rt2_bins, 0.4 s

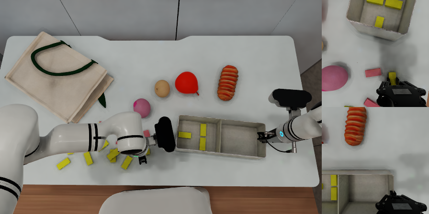R 267 -343 64, 0 0 -100, -12 -99 0, 2. L 238 68 13, 0 0 -100, -99 -16 0, 20. Camera 149 -6 841, 30 1 -96, -1 -100 -1

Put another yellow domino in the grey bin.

0 128 128 128 128 128 128 255 128 127 135 127 128 128 255
